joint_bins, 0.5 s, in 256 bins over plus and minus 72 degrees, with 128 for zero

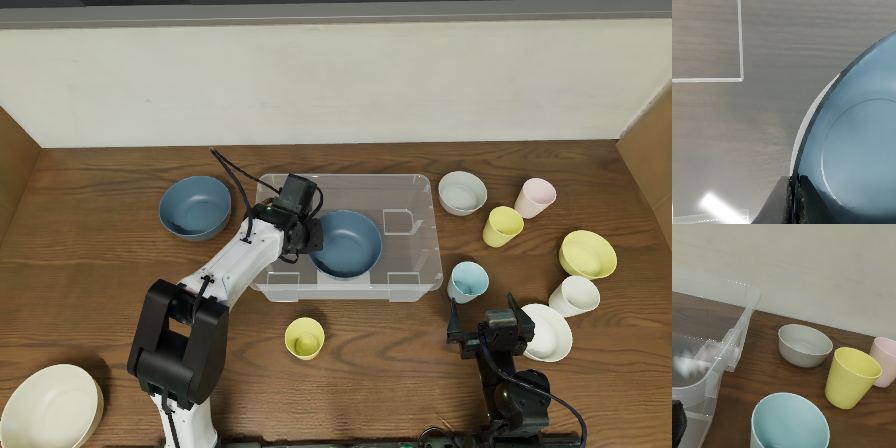R joints 0 0 1 -4 0 -14, 245 -255 182, 100 -1 -8, 1 -97 23, 93. L joints -23 113 84 -37 3 -23, 424 67 84, 35 -18 -92, -4 -98 18, 4. Camera 21 20 883, 49 -2 -87, -3 -100 1

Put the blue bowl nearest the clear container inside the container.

128 128 128 128 128 128 255 128 128 128 128 128 128 50
